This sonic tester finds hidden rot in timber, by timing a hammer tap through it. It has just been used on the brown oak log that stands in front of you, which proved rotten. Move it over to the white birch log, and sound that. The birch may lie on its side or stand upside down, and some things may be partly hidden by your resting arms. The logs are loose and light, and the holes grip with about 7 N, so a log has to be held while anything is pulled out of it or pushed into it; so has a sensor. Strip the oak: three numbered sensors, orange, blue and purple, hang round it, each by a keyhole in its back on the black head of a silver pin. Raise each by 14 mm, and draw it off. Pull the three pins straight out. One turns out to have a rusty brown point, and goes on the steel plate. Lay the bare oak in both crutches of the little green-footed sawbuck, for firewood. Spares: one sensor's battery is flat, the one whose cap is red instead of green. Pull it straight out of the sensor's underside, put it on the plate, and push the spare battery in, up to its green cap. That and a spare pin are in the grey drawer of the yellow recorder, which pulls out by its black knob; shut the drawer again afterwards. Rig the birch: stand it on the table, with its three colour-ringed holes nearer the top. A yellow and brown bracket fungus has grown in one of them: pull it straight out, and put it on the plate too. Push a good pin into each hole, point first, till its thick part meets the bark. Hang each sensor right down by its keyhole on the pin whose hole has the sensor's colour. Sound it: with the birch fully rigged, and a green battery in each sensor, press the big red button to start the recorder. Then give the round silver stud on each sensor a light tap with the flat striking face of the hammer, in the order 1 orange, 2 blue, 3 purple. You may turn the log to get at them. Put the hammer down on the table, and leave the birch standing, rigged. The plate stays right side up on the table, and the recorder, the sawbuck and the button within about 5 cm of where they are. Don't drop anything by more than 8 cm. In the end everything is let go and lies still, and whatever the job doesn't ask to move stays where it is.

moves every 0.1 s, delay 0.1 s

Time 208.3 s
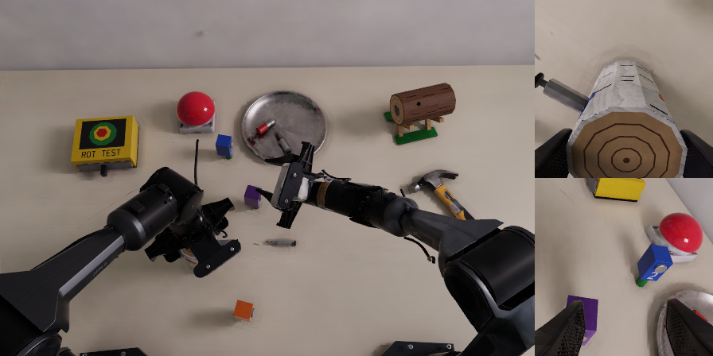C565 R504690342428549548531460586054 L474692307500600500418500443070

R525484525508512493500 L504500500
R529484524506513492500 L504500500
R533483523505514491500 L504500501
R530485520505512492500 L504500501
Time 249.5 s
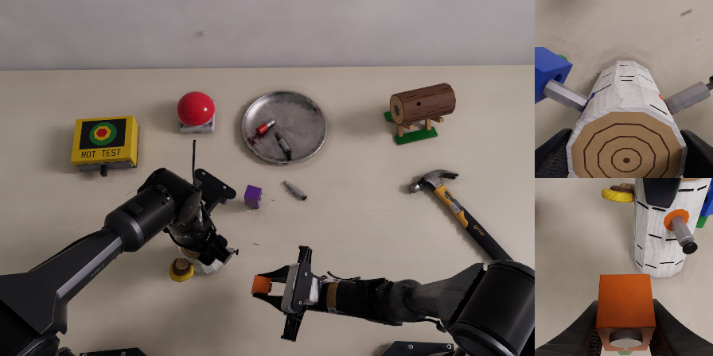C565 R502700288413546516519501598028 L472692307501600501579500438070

R502493520501495502490 L500502499
R501494525501496502490 L501502499
R502498520500496501490 L501501498
R502500515499496500490 L500501499
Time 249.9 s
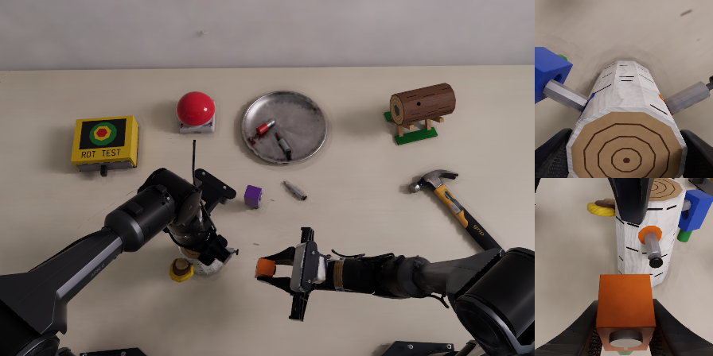C565 R502697296411543514515499599028 L472692307501600501579500438070

R501501509 L500502499
R499502507 L501501498
R497503506 L501501499
R496502507 L500502499
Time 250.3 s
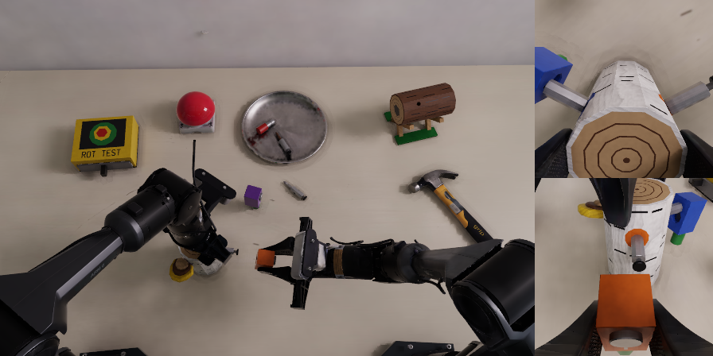C565 R501697299411543511512500599028 L472692307501600501579500438070

R496503507 L500501498
R496503506500499499490 L501501499
R496504506 L501502499
R498504504 L500501498
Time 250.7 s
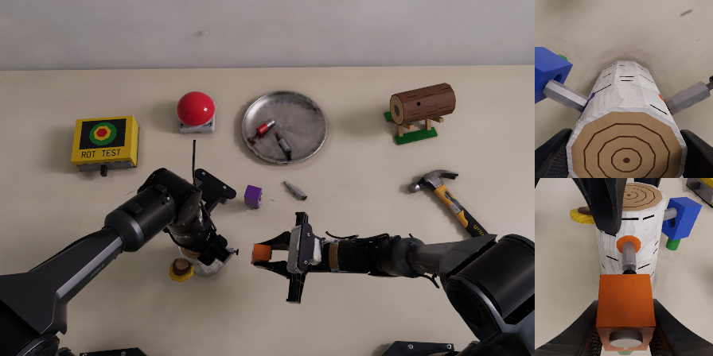C565 R499697301410542511512499599028 L472692307501600501579500438070

R500506501 L500501498
R502506499 L501502499
R502506499 L501502498
R502505499 L500501498
R502505499 L500501499
R501505500 L501502498
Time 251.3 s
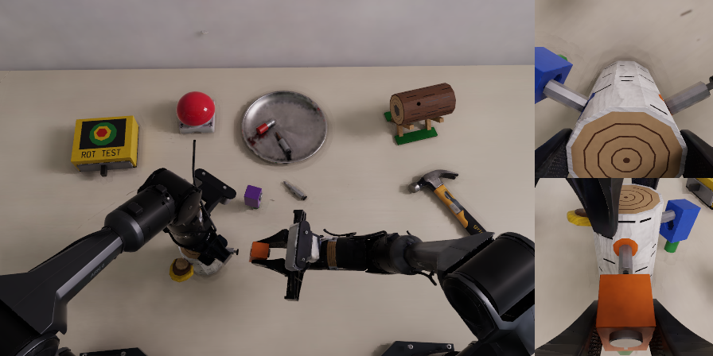C565 R499697302410543511512499599028 L472692307501600501579500438070

R501503500 L501501498
L500501498
L500501498
L500501498
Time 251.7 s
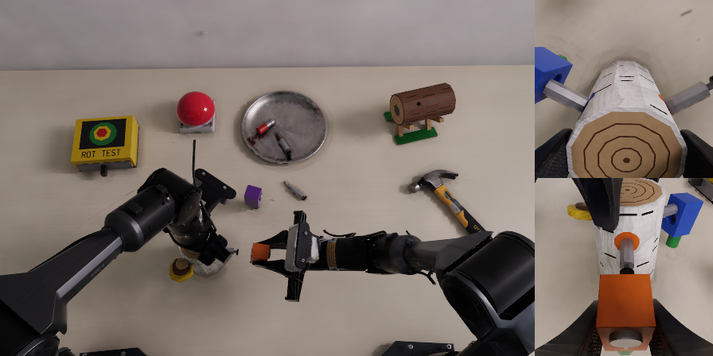C565 R499698302411544510511500599028 L472692307501600502579500438070

L501501499
L500501499
R496501501
R493503502500501500490 L500501499
R493503502
R492503502
R492502502501502500490
R491503502
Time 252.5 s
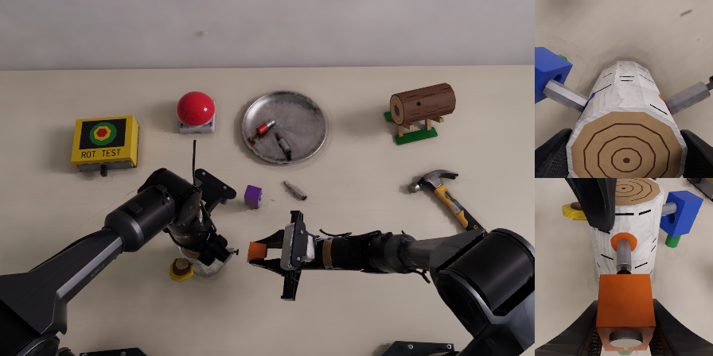C565 R497699302411544511513501599028 L472692307501600502579500438070

R491503503
R493502502
R496501501 L500501499
R498500501
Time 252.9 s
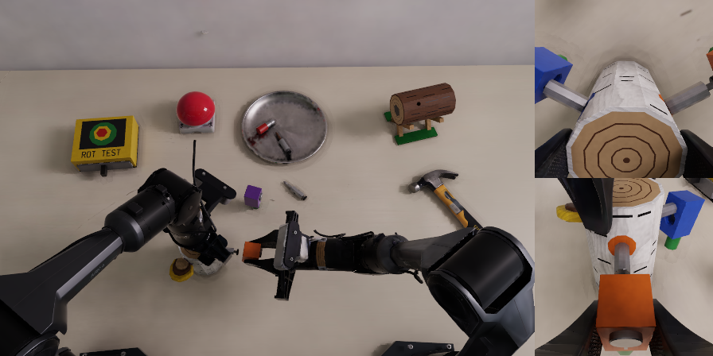C565 R495700303411544512514500599028 L472692307501600502579500438070

hold
hold
hold
L500501499
hold
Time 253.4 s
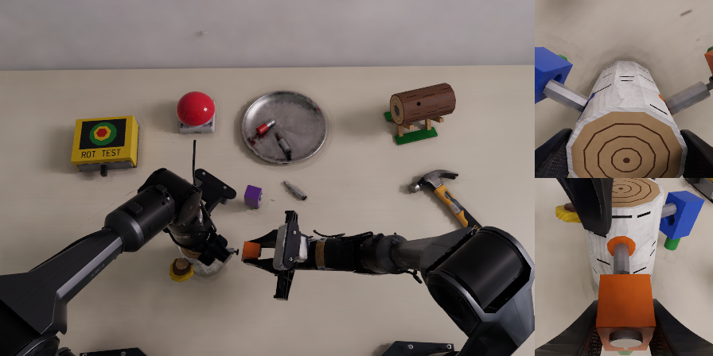C565 R495700303411544513514500599028 L472692307501600502579500438070

L500501499
L500501499
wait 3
R497499499
R495499499
R496500499
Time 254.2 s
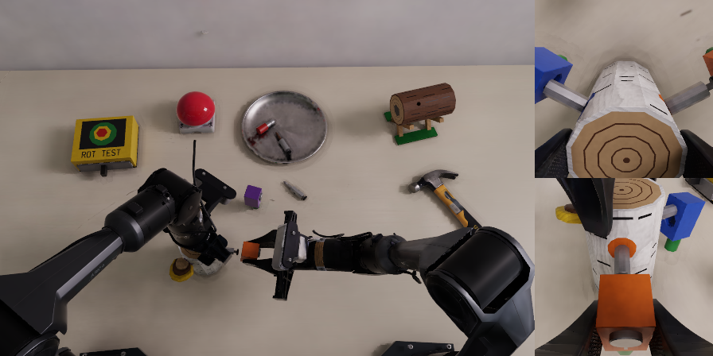C565 R494700303411544513514499599028 L472692307501600502579500438070

L500501498
hold
L500501499
hold
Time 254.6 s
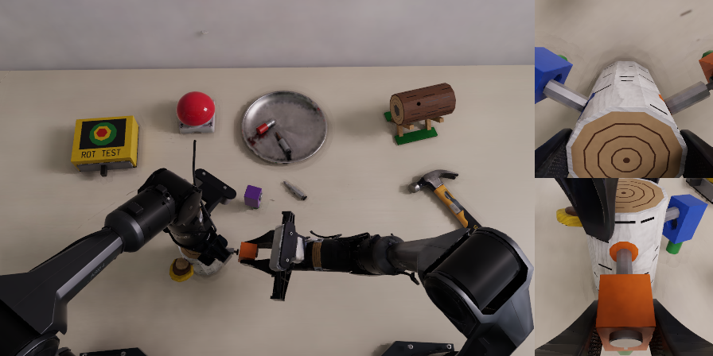C565 R493700303411544513514499599028 L472692307501600502579500438070

L500501498
L500501498
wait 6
R497500501
R494500501
R492500501
R491500502
R494504501
R497507501
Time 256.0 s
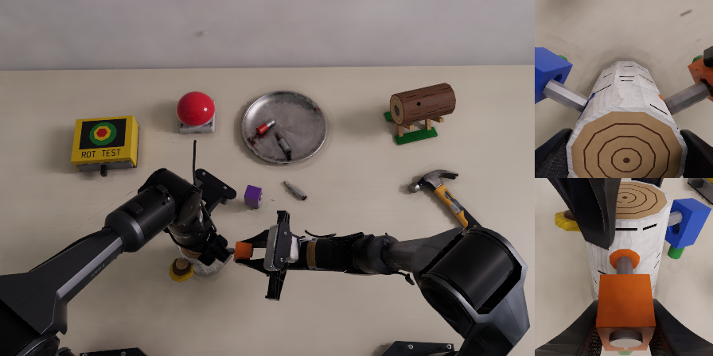C565 R491701303411544513514499599028 L472692307501600502579500438070

R499507500
R499505500
R499505500
R499505500
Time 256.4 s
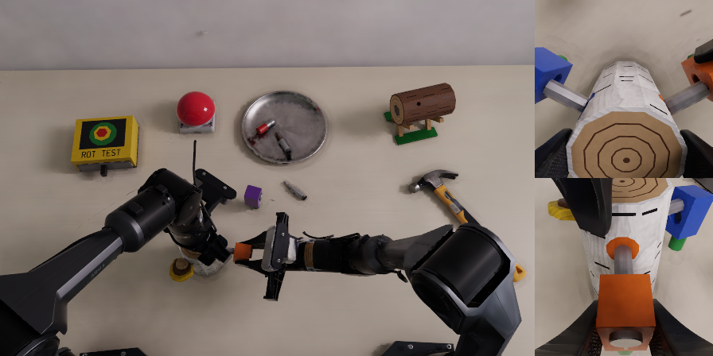C565 R491703303412545513514499599028 L472692307501600502578500438070

R499503500
R500502500
R500502500
R500502500
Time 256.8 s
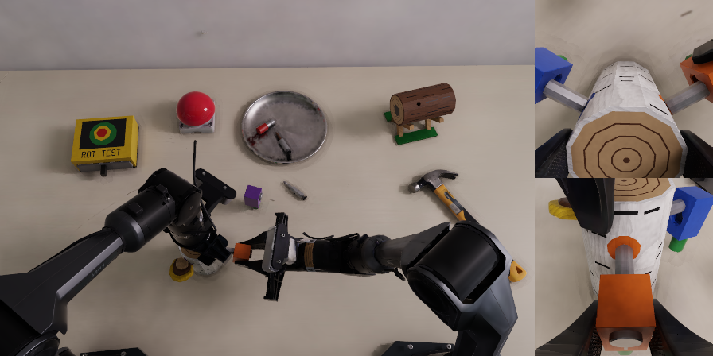C565 R490704303411544513514499599028 L472692307501600502579500438070

R500502500 L500501498
R500502500
R500502500
R500502500
R500503500 L500501498
R500502500 L500501498
R500502499
R500502499 L500501498
R500502499 L500501498
R500502500499501500525 L500501498
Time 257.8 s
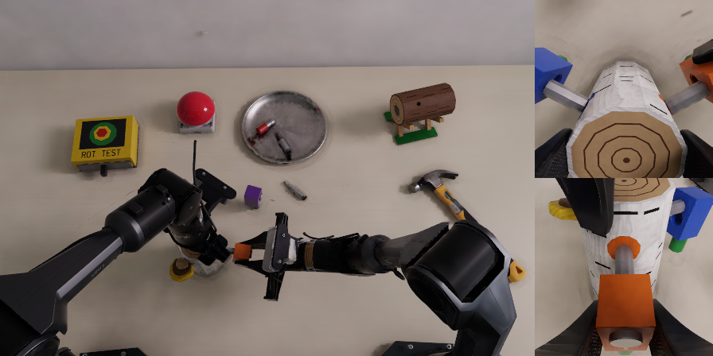C565 R490704303411544513514499599028 L472692307501600502579500438070

R500502500500500500525 L500501498
R501501499500500500516 L500501498
R501499499
R510497498
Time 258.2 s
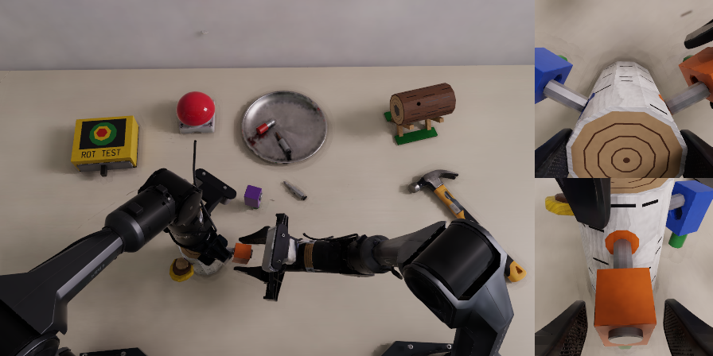C565 R490705303411544513514500599051 L472692307501600502579500438070

R518496497
R525492492500501502533
R526486487501502504533 L500500498
R520479481501508507519 L500494498
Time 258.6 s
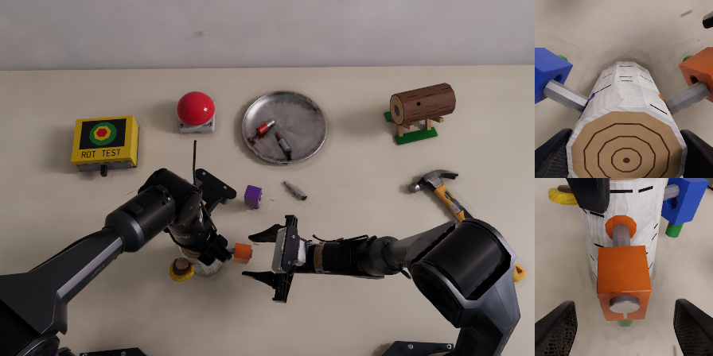C565 R497704301411544514516501599081 L472692307501600502579500438070

R513475477502513509500 L500487498
R505479485502515508500 L500485498
R500483494503513506500 L500484498
R491490503502508504500 L500484499500495500490
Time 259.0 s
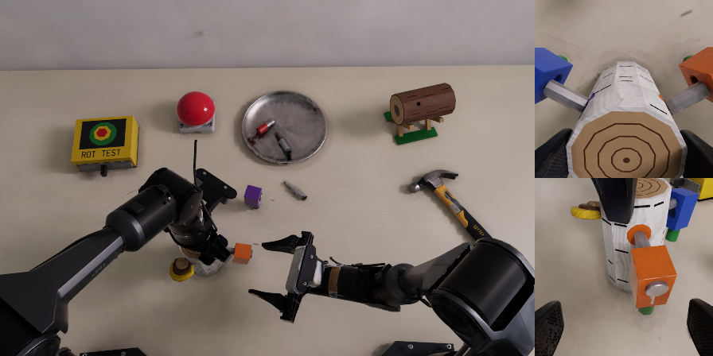C565 R499699295411538526529501596083 L472692307501600501578500438070

R486494506502504503500 L500484499500492500490
R486496506 L501484499501491499490
R489499505 L501484500501476499490
R491500503 L500484500501460498490
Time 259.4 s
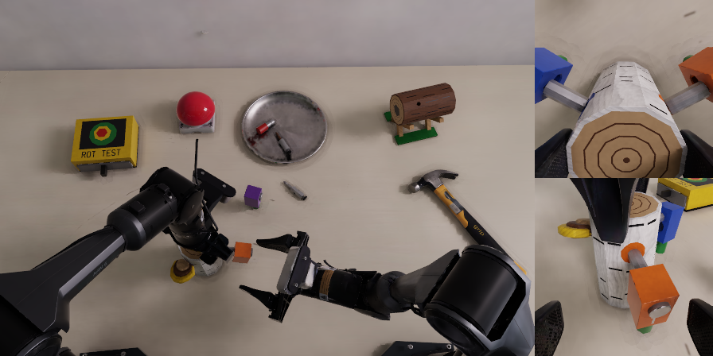C565 R495698297412535531533501594083 L472692306500600500584500446070

R495500502 L500484500501445498490
R497500501 L500485500501439498490
L500485500501436498490
L500484500501435498490
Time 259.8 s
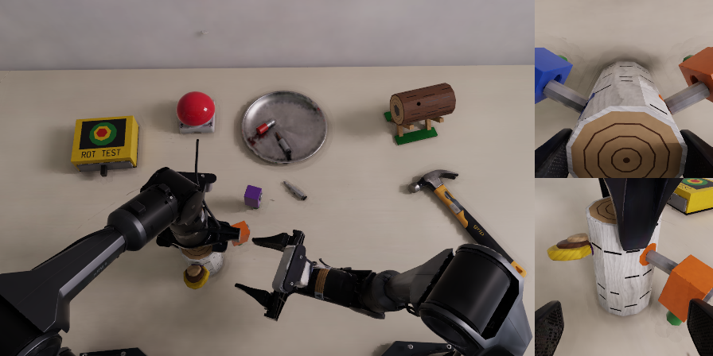C565 R494697298411535531533501594083 L472692305499600500600501507070

L501484500501435498490
L501484501501435498490
L501484501501438498490
L501484501501440498490
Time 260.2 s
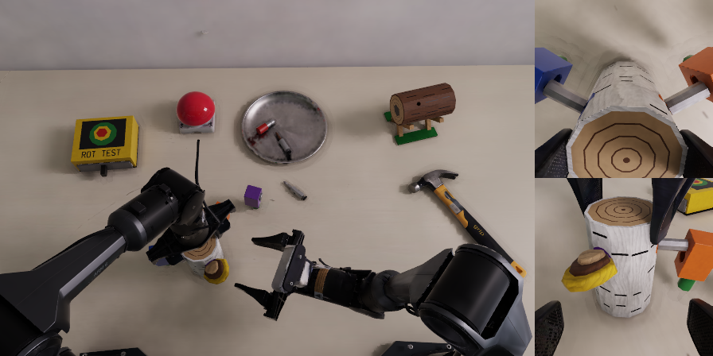C565 R494697298411535531533501594083 L473692304498600499570502571070

L501484501502456498490
L500484501502470499490
L500484502502485499490
L500484502502493499490
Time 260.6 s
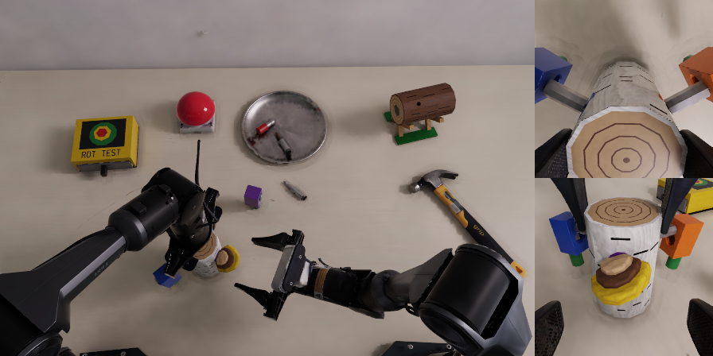C565 R494697298412535531533501594083 L473692304498600499536502593070

L500484502502497499490
L500484502
L500487502
L500489502
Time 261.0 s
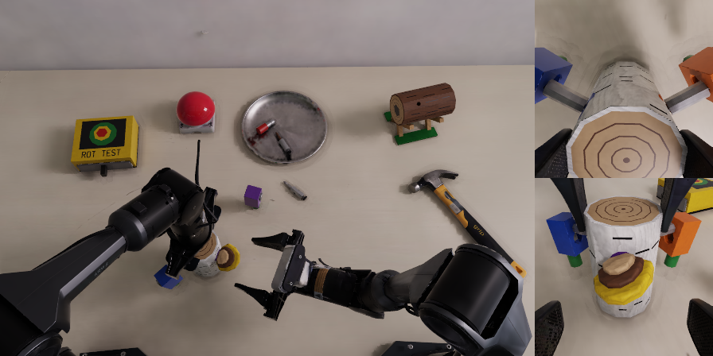C565 R494698298412535531533500594083 L473692304498600499535502594070

L500493502
L500496502
L500498502
L500501501
hold
L500501501
L500502501
L500502501
L500502502
L500502502
L500502501
L500502502
L500502502
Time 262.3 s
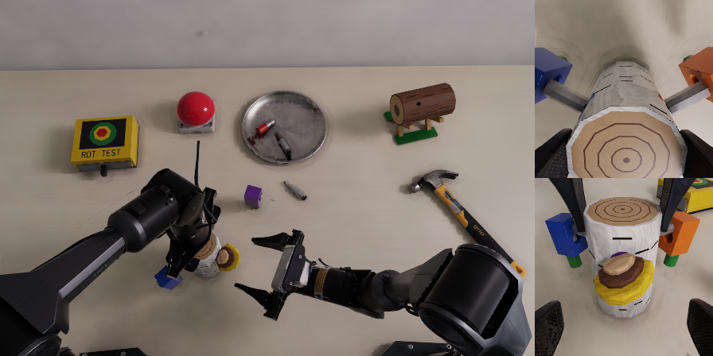C565 R494698298412535531533500594083 L473692304499600499534501594070

L500502502
L500502502
L500502502
L500502502
L500502502
L500502502
L500502502
R494501502 L500502502
R487502505 L500502502
R480503507 L500502502
R477503509 L500502502
R479503508 L500502502
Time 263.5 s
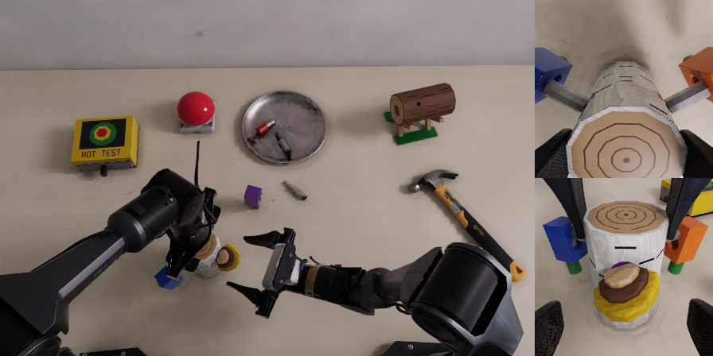C565 R488698299411535530532499595083 L473692304499600499534501594070

R482503507 L500502502
R489503505 L500502502
R495502503 L500502502
R499501502 L500502502
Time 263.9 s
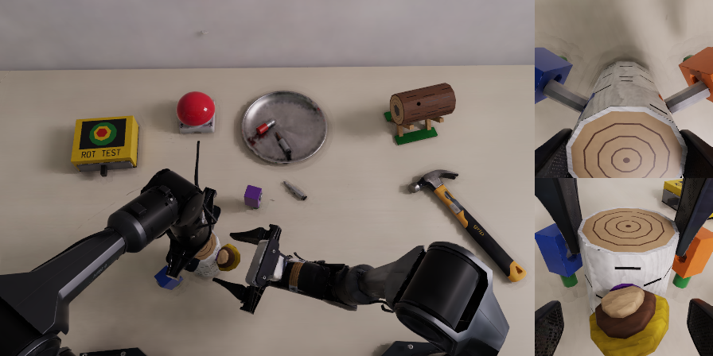C565 R483699301411535530532499595083 L473692304499600499534501594070

L500502502
R500500501499500500460 L500502502
R500500501499500500460 L500502502
R500500500499500500472 L500502502
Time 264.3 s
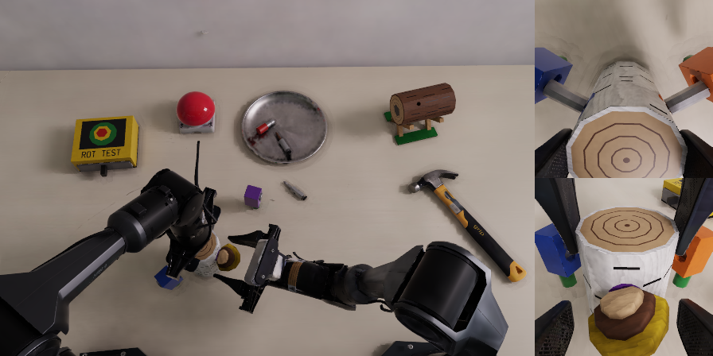C565 R483699301412536530532500595051 L473692304499600499534501594070

R500499500500500500490 L500502502
R500499500500499500491 L500502502
R500499500500499500491 L500502502
R502499499 L500502502
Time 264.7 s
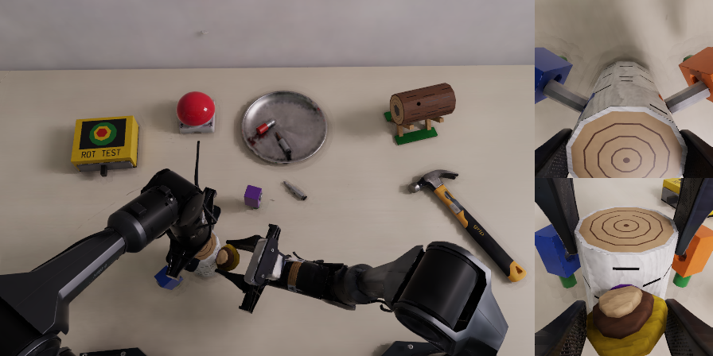C565 R483699301411536530532500595051 L473692304499600499534501594070

R504498498 L500502502
R510498496 L500502502
R516497494 L500502502
R521497493 L500502502
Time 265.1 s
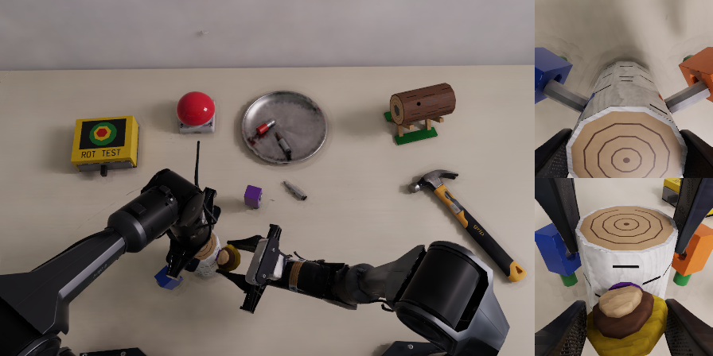C565 R484699301412536530532500595051 L473692304499600499534501594070

R522497492 L500502502
R519497493 L499502502
R515496495 L499501502
R512493496 L500502502
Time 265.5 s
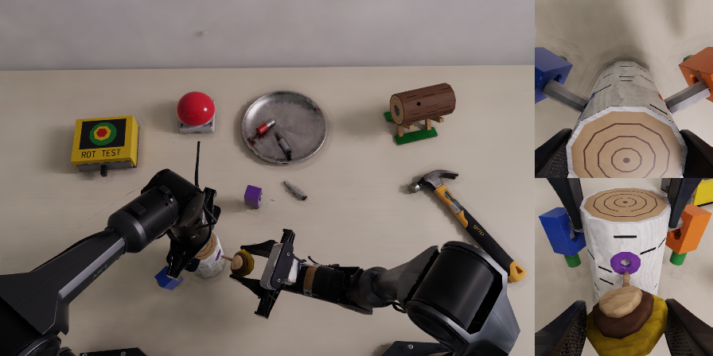C565 R491701298412538529532502595051 L473692304499600499533501594070

R510491496502500503490 L500502501
R509492496502500503490 L500502501
R508492497502500502490 L500501502
R508492498502500502490 L500501502
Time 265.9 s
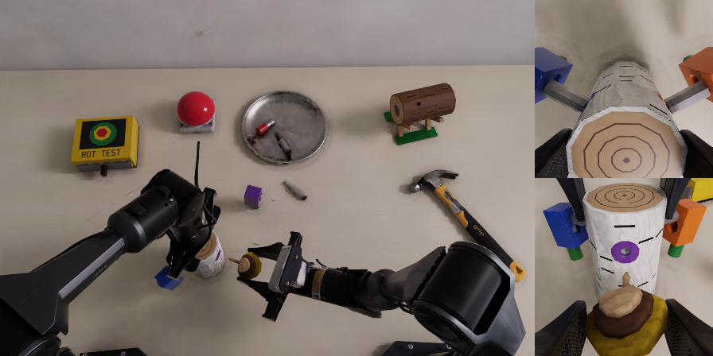C565 R494700297412538530533502594051 L473692304499600499533501594070

R507492497503499502490 L499502502
R505494498502499502490 L499502502
R502493498502499502490 L500501502
R501493499502499503490 L500502501
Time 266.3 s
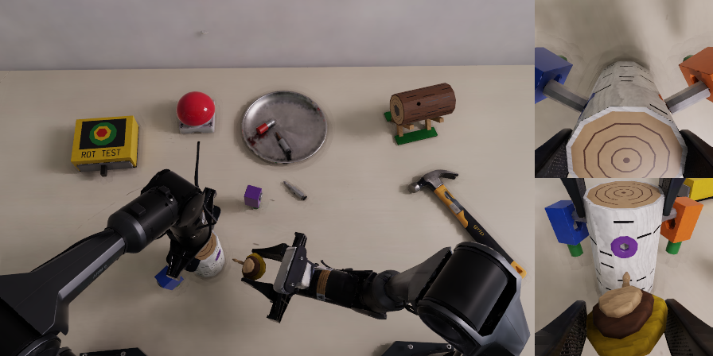C565 R496700297412538529532502595051 L473692304499600499533501594070

R501493499502500503490 L500502501
R501493499502500502490 L500501502
R501495499 L500501502
R501495499 L500502502
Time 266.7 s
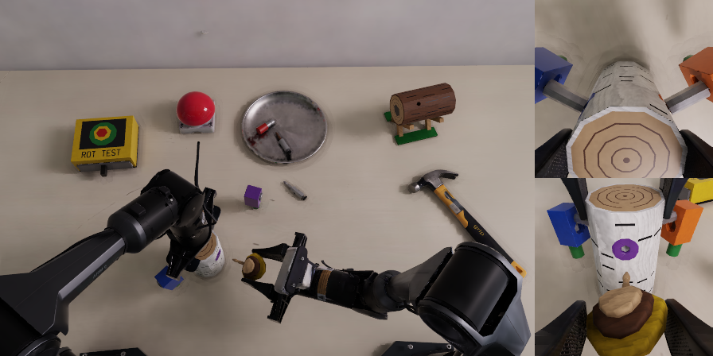C565 R496699296412537529532501595051 L473692304499600499533501594070

R500497500 L499502502
R500498500 L499501502
L500501502
L500502501
